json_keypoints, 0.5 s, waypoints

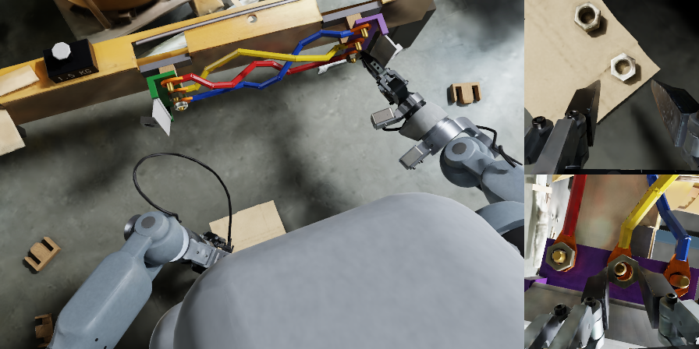R 410 -321 285, 95 30 -9, 1 26 97, 25. L 130 108 55, -24 -29 -93, -76 65 0, 42. Camera 101 23 1206, 16 -6 -98, -35 -94 0
{"right": {"points": [295.6, -356.8, 295.7, 409.4, -326.4, 263.5, 409.7, -314.9, 306.9]}, "left": {"points": [159.0, 142.3, 166.7, 106.3, 128.2, 55.4, 153.2, 87.8, 55.5]}}

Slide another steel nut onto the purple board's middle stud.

{"right": {"points": [314.7, -357.8, 294.1, 428.4, -324.0, 273.5, 428.6, -318.8, 292.9]}, "left": {"points": [159.9, 142.7, 166.0, 107.0, 128.7, 54.8, 153.9, 88.3, 54.8]}}
